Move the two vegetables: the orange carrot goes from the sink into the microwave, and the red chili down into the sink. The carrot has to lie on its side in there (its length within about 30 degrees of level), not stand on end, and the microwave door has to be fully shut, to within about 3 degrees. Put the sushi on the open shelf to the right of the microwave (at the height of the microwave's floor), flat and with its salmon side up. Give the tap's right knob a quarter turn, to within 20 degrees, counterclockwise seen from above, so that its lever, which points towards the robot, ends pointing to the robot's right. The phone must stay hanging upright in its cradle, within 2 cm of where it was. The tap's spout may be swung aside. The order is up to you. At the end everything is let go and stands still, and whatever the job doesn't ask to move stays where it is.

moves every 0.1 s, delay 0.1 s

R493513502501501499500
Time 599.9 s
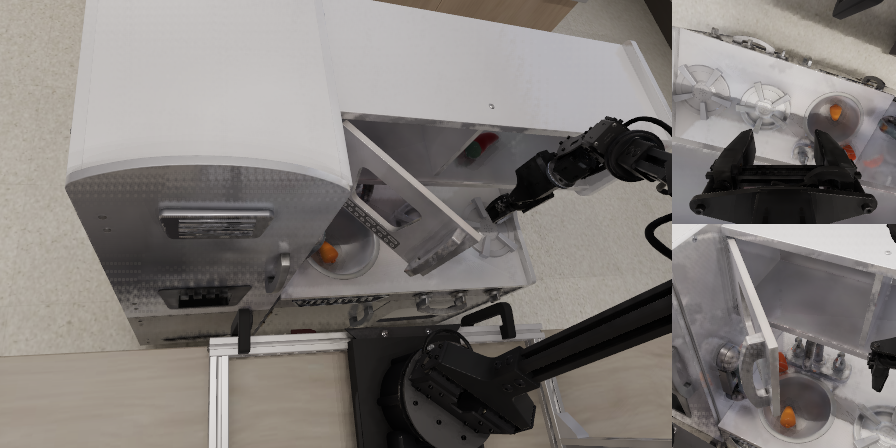C560 R601618324498600500409499458053

R487524504502504497500
R482532502501504497500
R480534501501502497500
R480533499501503498500
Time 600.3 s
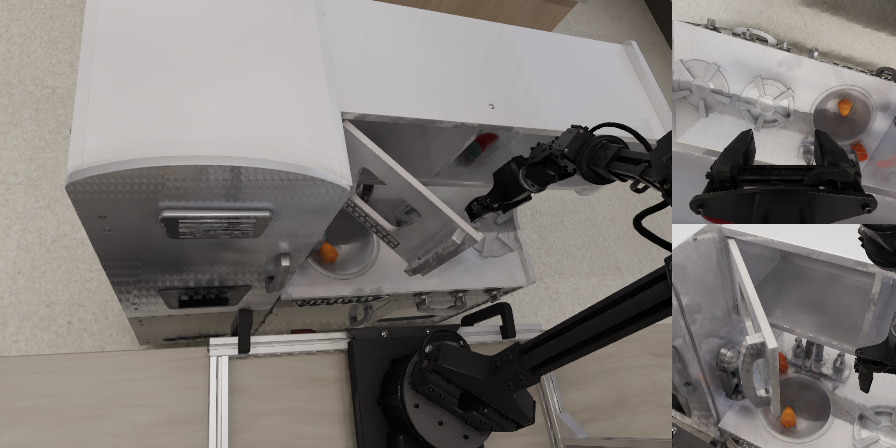C560 R597626326503600505408505462053

R481532499501503498500
R480532498501502498500
R480533497501502498500
R480532497501502499500
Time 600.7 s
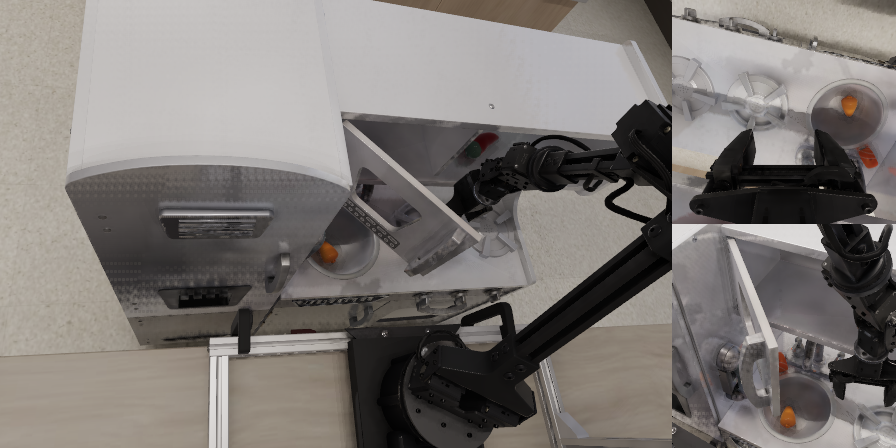C560 R590638328507599509406510467053

R480532497502502500500
R479532496503502501500
R479532495502502502500
R479531495502501504500
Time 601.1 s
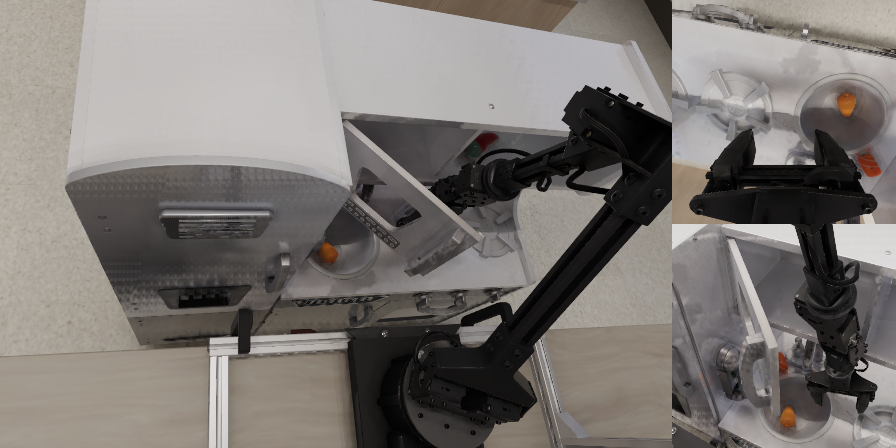C560 R582651328507599514405511471053

R478532497502501506500
R481528496502502506500
R481528498502502508500
R481527502502501510500
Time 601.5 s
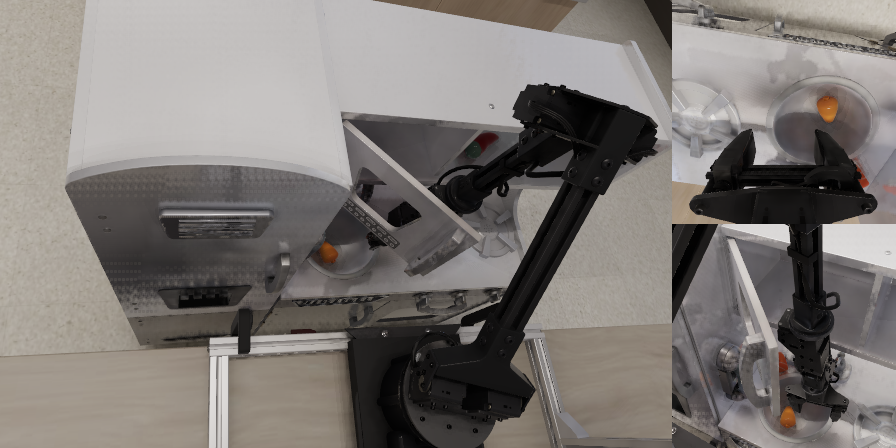C560 R573663327500598517404505473053

R483526503501501509500
R490516502501500505500
R492512502501501504500
R491511503502501505500
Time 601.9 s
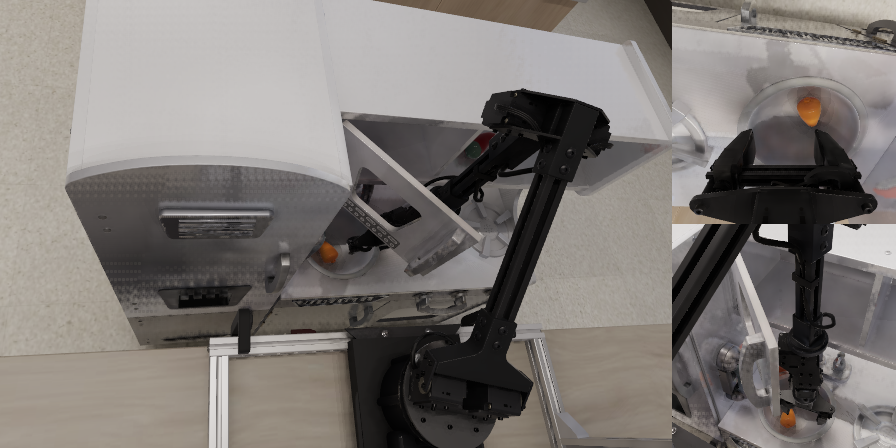C560 R567672327490598519404496474053

R491512503502500505500
R493510502501501504500
R494508503500501504500
R495506502501501503500
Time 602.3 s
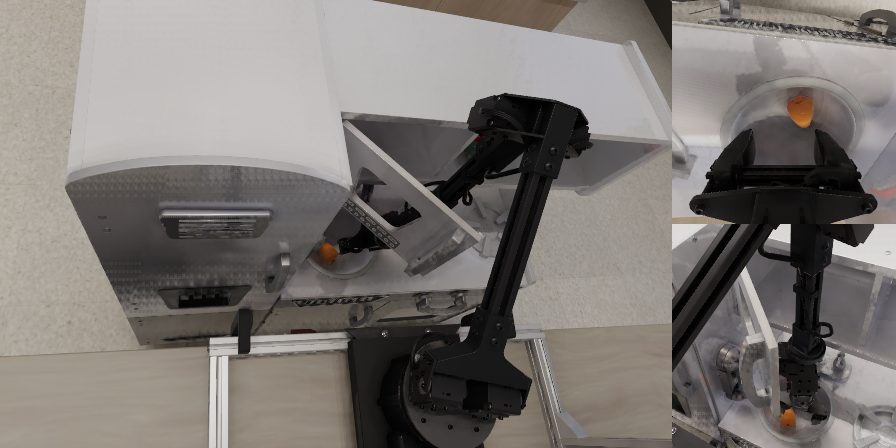C560 R564676328485597521404490474053

R496506502501501503500
R496505502501501503500
R496506503
R497504502500501502500
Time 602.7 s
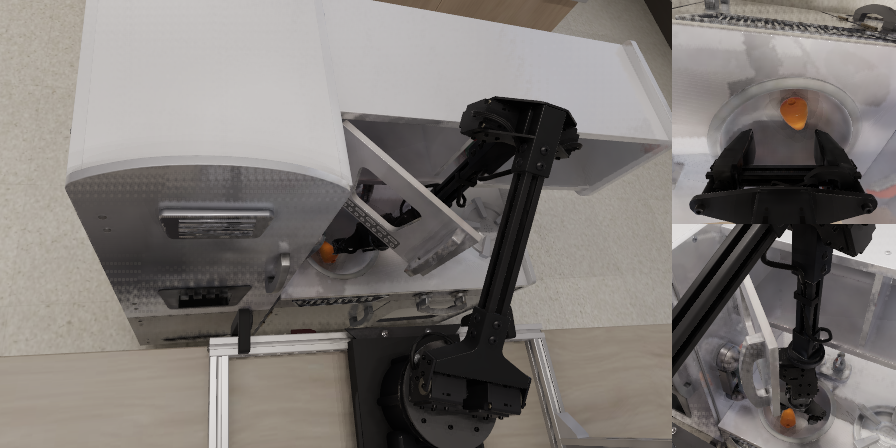C560 R562679329481596521404487474053

R498501502
hold
R500499502
R501499502
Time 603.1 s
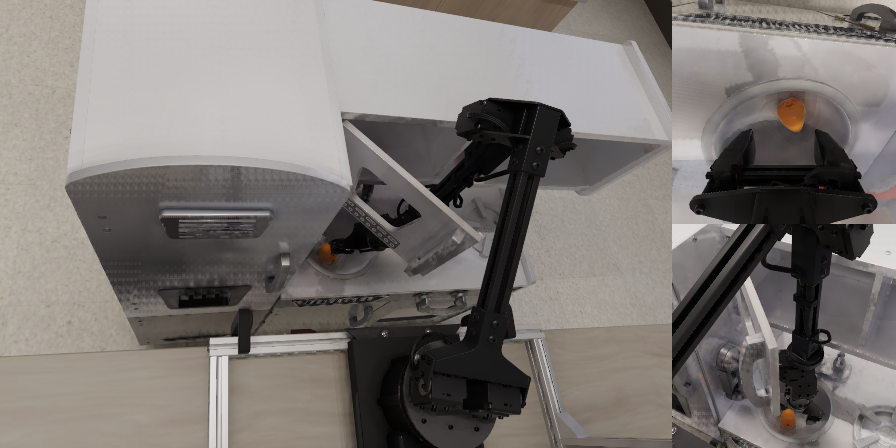C560 R562679329480596521404486474053

R500499502
hold
hold
R496511503502501505500
R492521504502502509500
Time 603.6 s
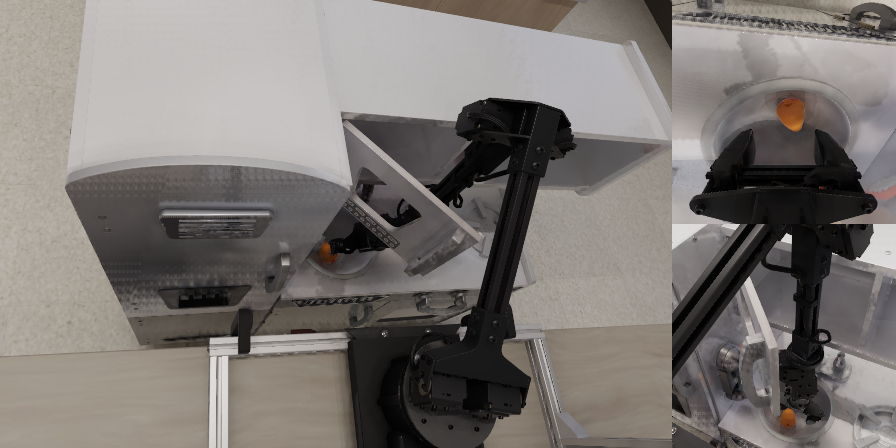C560 R561680329478595522405484475053

R493524501500502508500
R494520499499501504500
R497515502
R497512502
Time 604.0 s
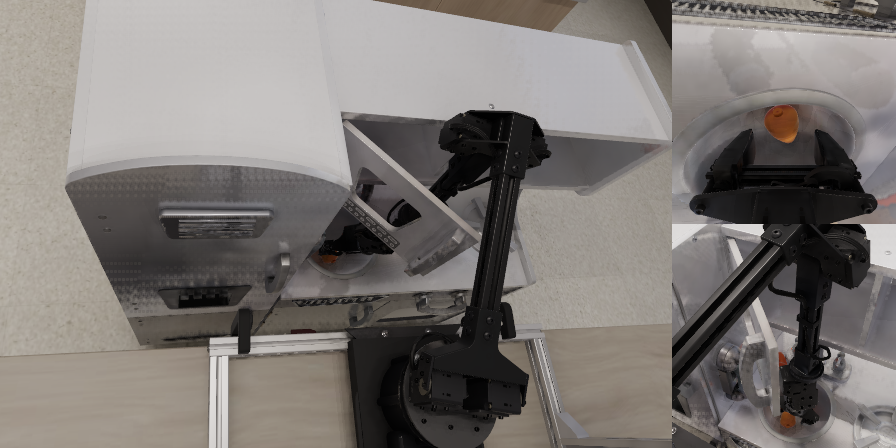C560 R558687331471593524406477475053

R497510501
R499506500
R498506500
R498507501
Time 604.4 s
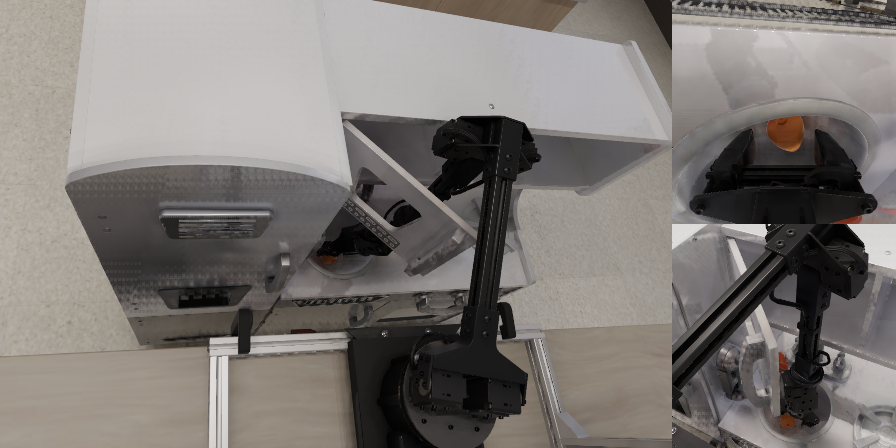C560 R558691332471592524406476476053

R498508501
R497508500
R498506500
R499503499
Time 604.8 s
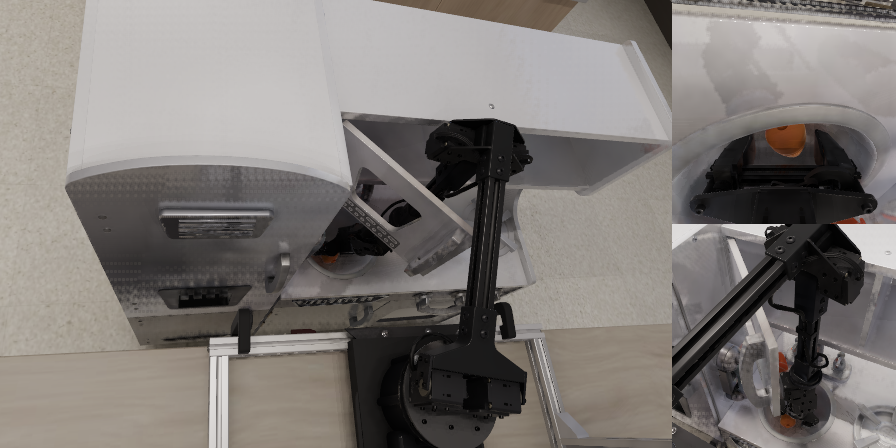C560 R557693332470592524406476476053

hold
hold
hold
R500501499500500500460
R500501499500500500460
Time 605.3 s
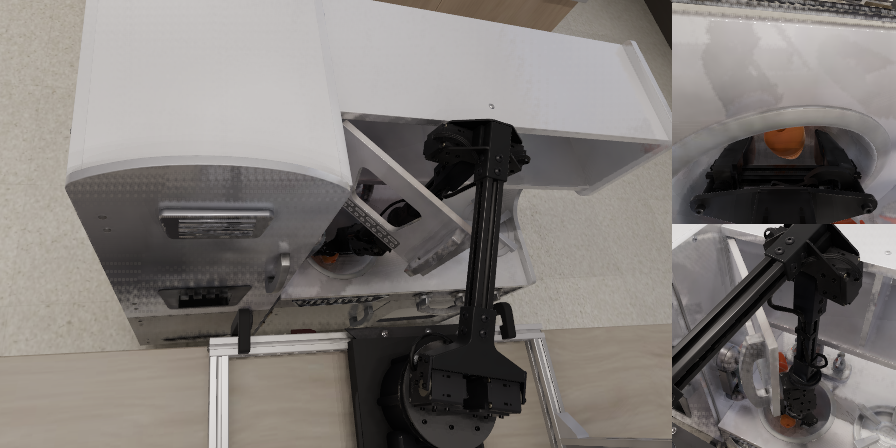C560 R557693332470592524406476476046

R501500499500500500461
R500500500500499500470
R500500500500500500471
R500500500500500500471
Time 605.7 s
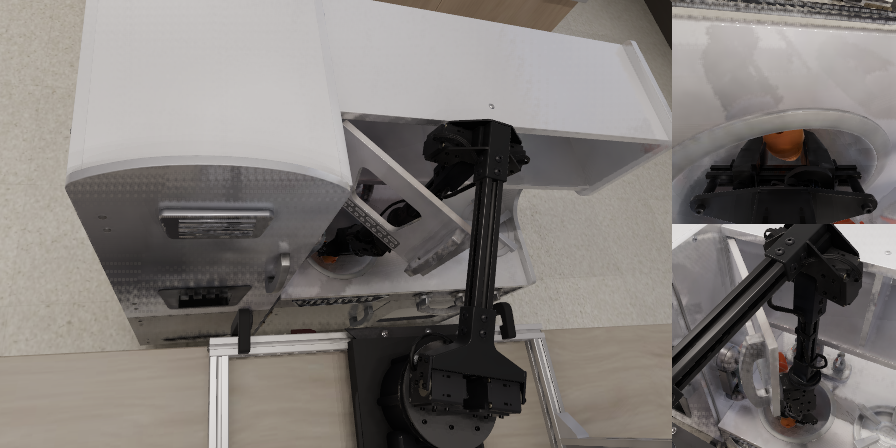C560 R556694332470592524406476476030

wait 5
R504488497
R508476494
R512461491502499501490
R516450495506498502490
R519444498508498502490
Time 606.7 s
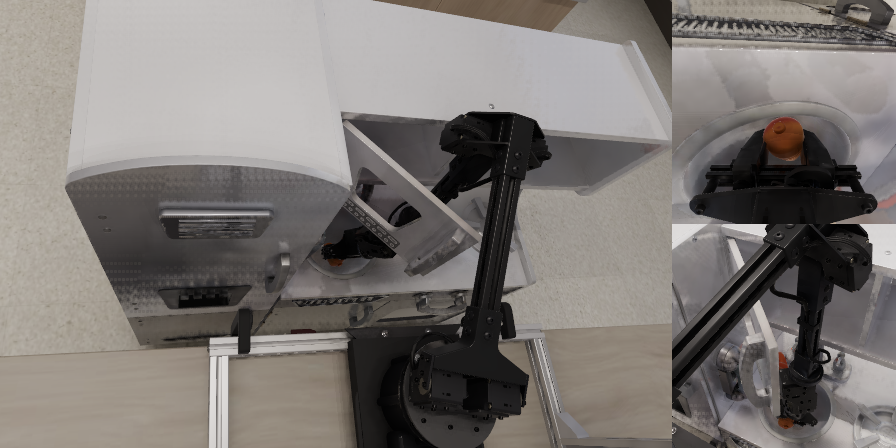C560 R559685328469592523406475476030

R519443500509498501490
R519442500510497501490
R518442500511498501490
R516442498511499501490
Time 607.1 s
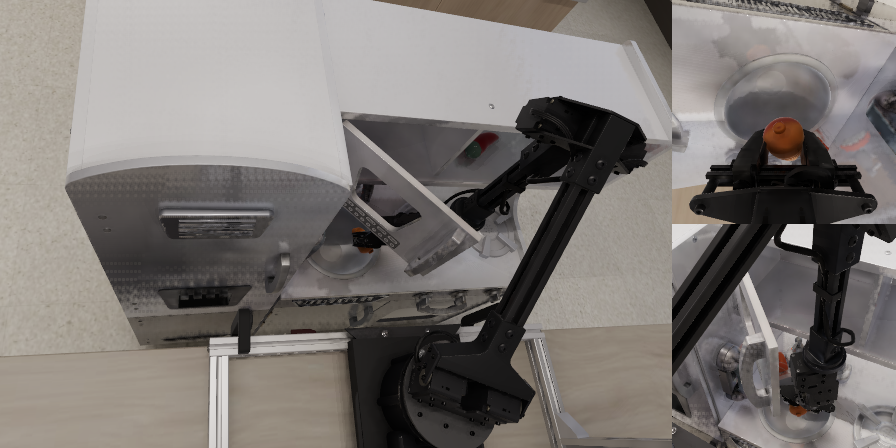C560 R566663328466588532408476468030

R513441497511499501490
R508441497512500500490
R504440499512500499490
R497448504511499499490
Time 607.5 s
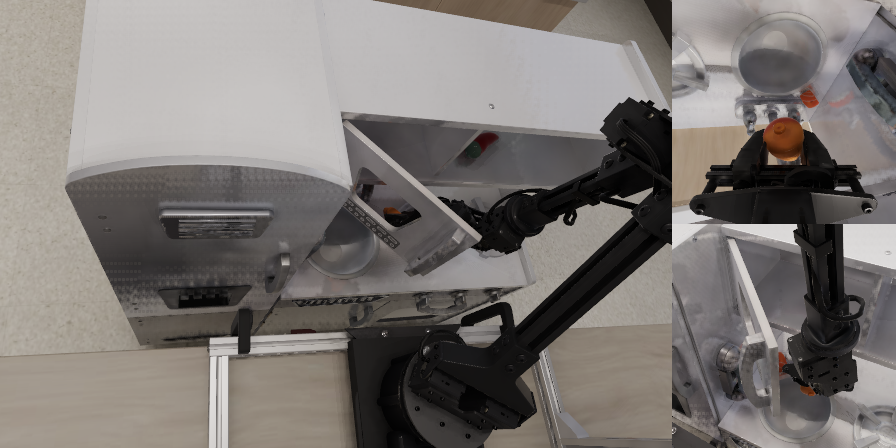C560 R570641327464582545409480464030

R493456511511499498490
R486466519510500498490
R479472524510500497490
R480485527510503495490
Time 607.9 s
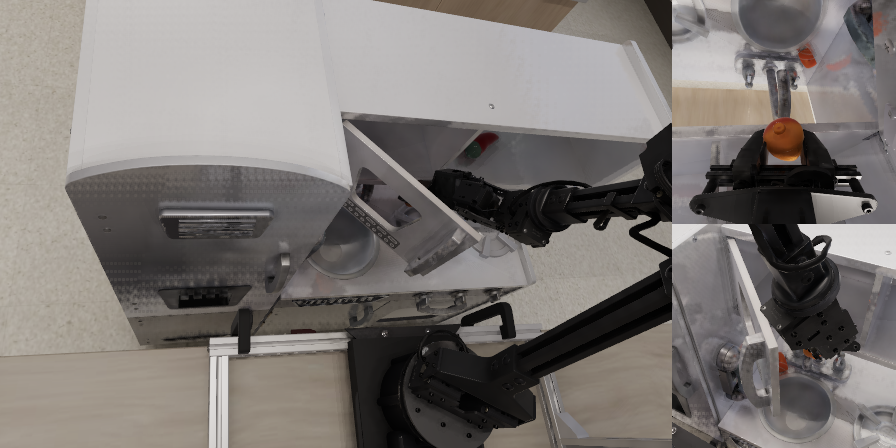C560 R567625332466576555409486462030

R486494526509504494490
R491499517505502495490
R494501513503502497490
R495505512502502497490
